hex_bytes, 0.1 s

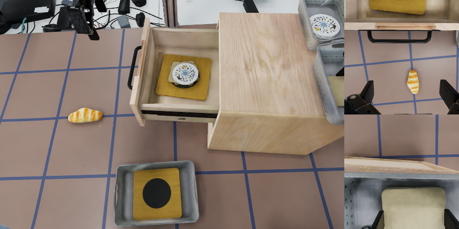R 383 461 266, 0 100 0, 3 0 -100, 79. L -195 383 419, 0 100 0, -8 0 -100, 88. Camera 807, -5 91 42, 100 5 0

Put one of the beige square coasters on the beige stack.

7FD8007BD800800800000800800800800800800000
